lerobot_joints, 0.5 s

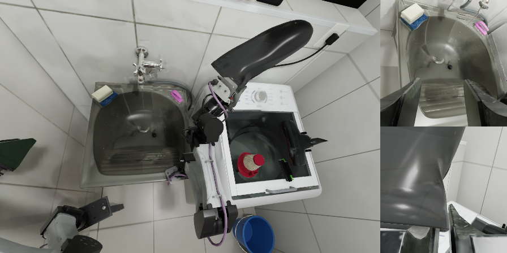R joints -19 35 26 54 46 -44, 141 -425 412, 23 -84 49, -97 -19 12, 9. L joints 41 54 68 -67 72 25, 214 207 330, 76 -60 -25, -46 -77 45, 50. Camera -50 -39 783, 29 -36 -89, -43 -88 22
{"right_j1.pos": -18.7, "right_j2.pos": 35.5, "right_j3.pos": 26.3, "right_j4.pos": 54.1, "right_j5.pos": 46.2, "right_j6.pos": -43.9, "right_grip.pos": 11, "left_j1.pos": 41.0, "left_j2.pos": 54.5, "left_j3.pos": 67.8, "left_j4.pos": -67.3, "left_j5.pos": 72.0, "left_j6.pos": 24.6, "left_grip.pos": 57}

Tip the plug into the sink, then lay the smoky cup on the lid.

{"right_j1.pos": -38.3, "right_j2.pos": 36.2, "right_j3.pos": 27.8, "right_j4.pos": 24.4, "right_j5.pos": 39.4, "right_j6.pos": -20.8, "right_grip.pos": 0, "left_j1.pos": 41.0, "left_j2.pos": 54.5, "left_j3.pos": 67.8, "left_j4.pos": -67.3, "left_j5.pos": 72.0, "left_j6.pos": 24.6, "left_grip.pos": 58}
